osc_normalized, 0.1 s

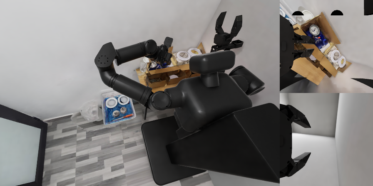R 328 -241 608, 28 11 95, 96 -11 -27, 108. L 387 20 244, 42 -38 -82, -67 -74 0, 22. Camera -206 369 885, 49 -11 -86, -23 -97 0

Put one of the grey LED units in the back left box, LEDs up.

[0.000, 0.000, 0.000, 0.000, 0.000, 0.000, -1.00, -0.019, 0.068, -0.018, -0.001, 0.008, 0.040, 0.58]
